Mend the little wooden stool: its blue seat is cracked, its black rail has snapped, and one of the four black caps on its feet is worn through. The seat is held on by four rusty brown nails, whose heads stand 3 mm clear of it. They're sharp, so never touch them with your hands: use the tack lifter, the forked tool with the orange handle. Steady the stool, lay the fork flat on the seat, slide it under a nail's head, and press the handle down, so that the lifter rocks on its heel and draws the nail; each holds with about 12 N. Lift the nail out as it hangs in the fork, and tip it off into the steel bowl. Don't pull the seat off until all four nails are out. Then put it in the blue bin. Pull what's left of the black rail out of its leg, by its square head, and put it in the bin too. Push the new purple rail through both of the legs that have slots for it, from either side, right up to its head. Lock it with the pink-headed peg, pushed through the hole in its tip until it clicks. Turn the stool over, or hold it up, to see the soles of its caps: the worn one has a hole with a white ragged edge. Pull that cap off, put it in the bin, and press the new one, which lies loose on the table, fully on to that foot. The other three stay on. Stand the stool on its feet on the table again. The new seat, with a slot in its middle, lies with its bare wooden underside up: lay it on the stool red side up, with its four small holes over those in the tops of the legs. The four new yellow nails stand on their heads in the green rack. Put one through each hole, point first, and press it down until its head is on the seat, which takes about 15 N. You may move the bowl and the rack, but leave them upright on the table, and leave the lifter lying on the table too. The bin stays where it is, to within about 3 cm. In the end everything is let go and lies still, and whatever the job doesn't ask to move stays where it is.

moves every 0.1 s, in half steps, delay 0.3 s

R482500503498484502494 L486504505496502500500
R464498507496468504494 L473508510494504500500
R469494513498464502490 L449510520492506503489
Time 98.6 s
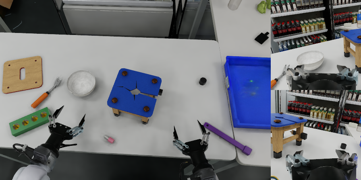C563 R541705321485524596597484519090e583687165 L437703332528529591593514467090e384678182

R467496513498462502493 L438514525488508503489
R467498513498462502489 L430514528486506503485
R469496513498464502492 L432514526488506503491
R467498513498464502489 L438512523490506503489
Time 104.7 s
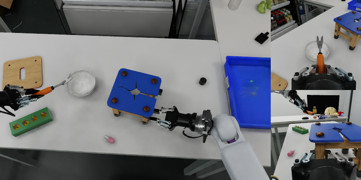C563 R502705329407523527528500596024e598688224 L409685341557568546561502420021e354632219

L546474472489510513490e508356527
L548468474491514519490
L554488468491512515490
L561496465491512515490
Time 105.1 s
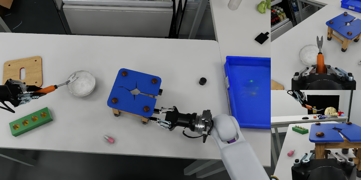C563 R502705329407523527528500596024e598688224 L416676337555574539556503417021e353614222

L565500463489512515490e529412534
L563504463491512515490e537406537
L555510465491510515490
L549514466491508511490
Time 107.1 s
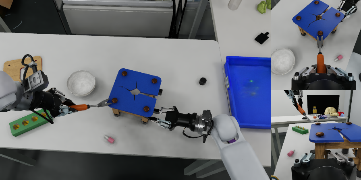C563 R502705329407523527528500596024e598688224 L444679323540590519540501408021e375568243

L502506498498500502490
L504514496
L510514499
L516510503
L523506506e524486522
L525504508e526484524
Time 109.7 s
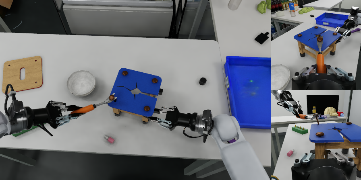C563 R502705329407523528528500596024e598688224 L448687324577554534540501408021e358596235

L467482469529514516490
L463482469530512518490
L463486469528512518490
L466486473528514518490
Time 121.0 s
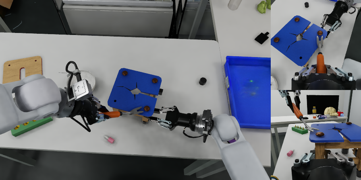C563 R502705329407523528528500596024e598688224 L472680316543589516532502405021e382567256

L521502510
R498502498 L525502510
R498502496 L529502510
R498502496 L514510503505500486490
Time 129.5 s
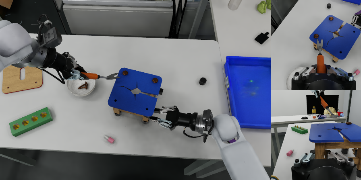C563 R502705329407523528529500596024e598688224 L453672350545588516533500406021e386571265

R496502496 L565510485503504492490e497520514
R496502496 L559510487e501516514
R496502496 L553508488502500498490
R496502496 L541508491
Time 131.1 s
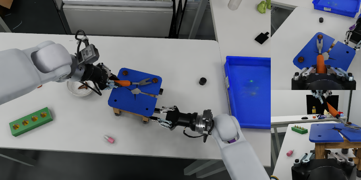C563 R502705329407523528529500596024e598688224 L481679347553583520532502405021e390577273

R496502496
R496502496
R496502496
R496502496
R496502496
R496502496 L502508500
R496502496 L506514498
R496502496 L514514499
R496502496 L520508502500502502490
R496502496 L523504508
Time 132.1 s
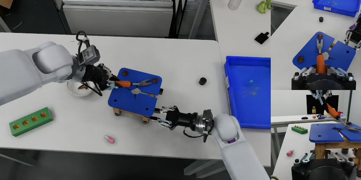C563 R502705329407523528529500596024e598688224 L481681347553583519532502405021e391577274

R496502496 L523504508
R496502496 L523504510500500498490
R496502496 L525504508
R496502496 L512512503503500486490
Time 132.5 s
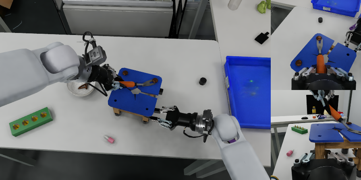C563 R502705329407523528529500596024e598688224 L485682347552583519531503405021e394578276

R496502496 L500518498508500475490
R496502496 L490524495510500469490
R496502496 L492524495510500469490
R496502496 L492526495509500467490
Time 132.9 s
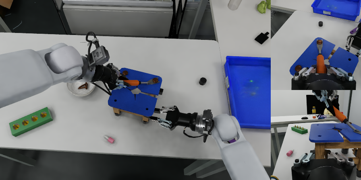C563 R502705329407523528529500596024e598688224 L489683349558579521531503405021e393581278

R496502496 L494526495510500469490
R496502496 L494526497508498469490
R496502496 L492526501510498469490e469572494
R496502496 L492514503505498484490e479548494
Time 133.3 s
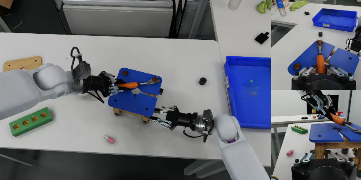C563 R502705329407523528529500596024e598688224 L487688348574562526531503405021e383592275

R496502496 L494498502
R496502496 L496474504
R496502496 L496454502
R496502496 L490450501
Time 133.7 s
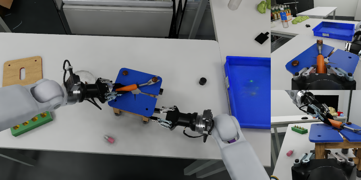C563 R502705329407523528529500596024e598688224 L487691347583548529532502405021e378602274

R496502496 L480458502
R496502496 L454476502500498502490
R496502496 L434488503498494504490
R496502496 L424494504498494504490e458514451
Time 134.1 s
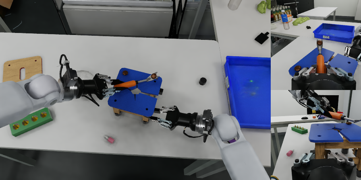C563 R502705329407523528529500596024e598688224 L485683348583548529532502405021e376600271

R496502496 L454494502e473516468
R496502496 L454492508500496502490
R496502496 L440492503498496504490
R496502496 L420492508498492504490
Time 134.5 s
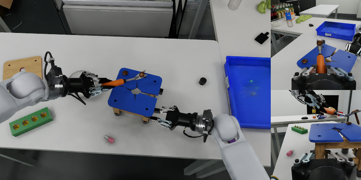C563 R502705329407523528529500596024e598688224 L475681347581551530534502406021e370600264

R496502496 L450496506
R496502496 L452498506500496502490e482516473
R496502496 L438502503498496504490e477520466
R496502496 L422502508498494504490
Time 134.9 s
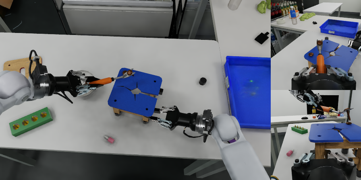C563 R502705329407523528529500596024e598688224 L463680348579553532537502407021e365601257

R496502496 L426504508498494504490
R496502496 L422510508498494504490
R496502496 L424516506498494504490
R496502496 L426520506498494504490e486524473
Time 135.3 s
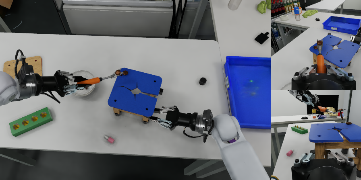C563 R502705329407523528529500596024e598688224 L451680349576555533539502408021e362604251

R496502496 L428524506498494504490e486526475
R496502496 L426526508498492504490
R496502496 L428528506498494504490
R496502496 L428532504498494504490
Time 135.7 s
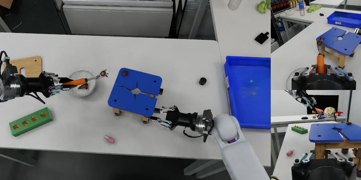C563 R502705329407523528529500596024e598688224 L437684349574558535542502409021e359607246

R496502496 L430534504498494504490
R496502496 L454522502
R496502496 L462518501498496502490
R496502496 L464516501
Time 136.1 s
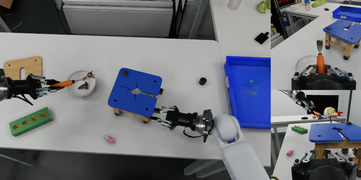C563 R502705329407523528529500596024e598688224 L424689350571560537545502411021e358609243

R496502496 L462518501498496504490
R496502496 L468516501e497512492
R496502496 L476512500
R496502496 L478508502
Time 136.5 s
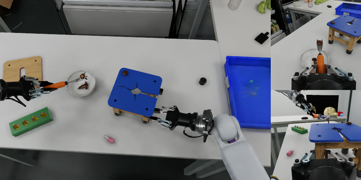C563 R502705329407523528529500596024e598688224 L416692351569562538547502412021e358610243

R496502496 L482506501
R496502496 L482506501500498502490
R496502496 L484506501
R496502496 L484506499
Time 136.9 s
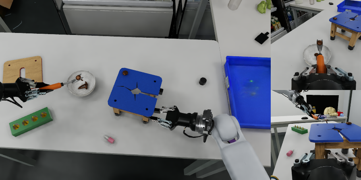C563 R502705329407523528529500596024e598688224 L412694351568563538548502412021e357611242

R496502496 L488506499
R496502496 L492504499
R496502496 L496502498
R496502496
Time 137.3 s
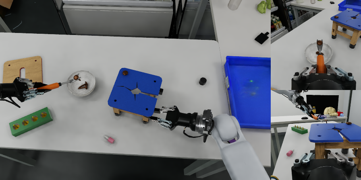C563 R502705329407523528529500596024e598688224 L410695351567563539548502413021e357612242

R496502496
R496502496
R496502496
R496502496
R496502496
R496502496
R496502496 L498492506493502515490
R496502496 L499486510488506529490
R496502496 L514470519488510531490
R496502496 L515474515486510531490
R496502496 L513478517487510533490
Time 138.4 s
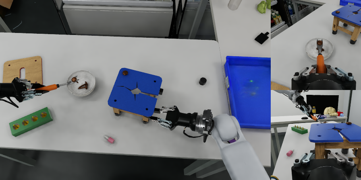C563 R502705329407523528529500596024e598688224 L408697350564568537549502413021e357611243

R496502496 L511480517487510533490
R496502496 L514482519487510533490
R496502496 L514484519487508533490e549460560
R496502496 L518486521487508533490e555462564
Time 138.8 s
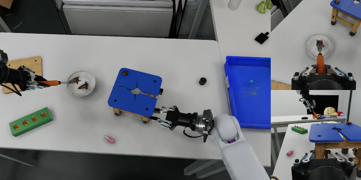C563 R502705329407523528529500596024e598688224 L410691354546586524541504409021e363601253

R496502496 L522486522487510533490
R496502496 L524488522487510533490
R496502496 L520492520485508533490
R496502496 L511498513492504521490
